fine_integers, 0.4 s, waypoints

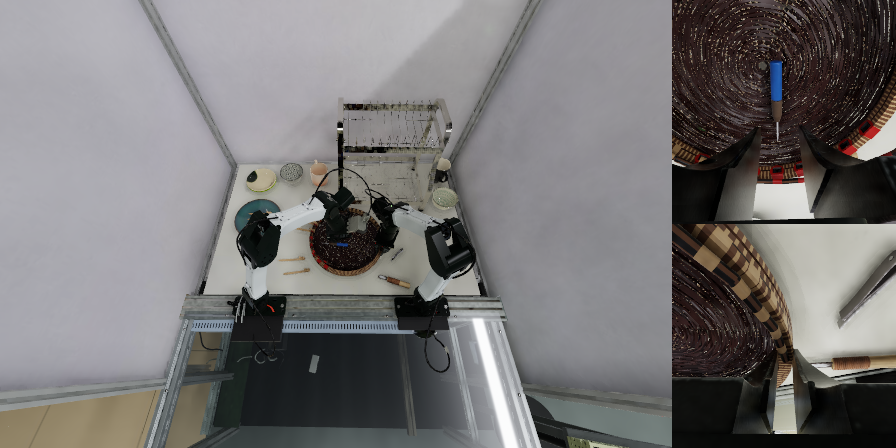R 218 -168 46, -1 0 -100, -44 -90 0, 14. L 263 13 90, -4 -33 -94, -100 6 2, 36. Camera -190 -4 979, 50 2 -87, 1 -100 -2
21849,-16787,4629,-30583,7059,149,1362,26276,1272,8957,19634,-20860,3097,3605

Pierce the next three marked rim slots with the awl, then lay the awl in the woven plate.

21374,-17470,4428,-30915,7305,293,0,26568,2016,3606,19405,-21085,3129,3626
